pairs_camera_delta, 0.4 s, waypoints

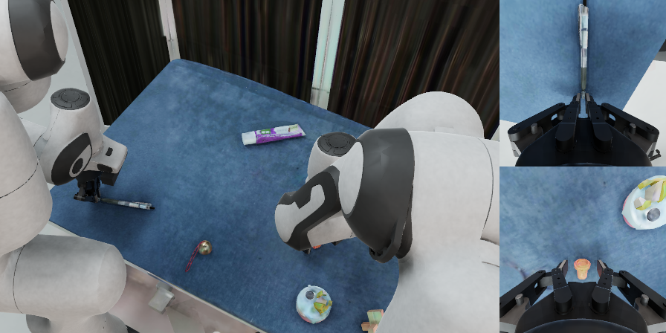R 150 164 1088, 0 62 79, -78 49 -39, 55. L -372 66 1164, -12 59 80, -18 78 -60, 9. Camera 986, 0 -61 -79

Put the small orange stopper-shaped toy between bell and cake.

R: position x=+0 y=+0 z=+1 rotation rx=+0.3 ry=+0.0 rz=+0.0 grip=-40 | L: position x=+1 y=+0 z=+0 rotation rx=+0.1 ry=+0.0 rz=+0.0 grip=-9
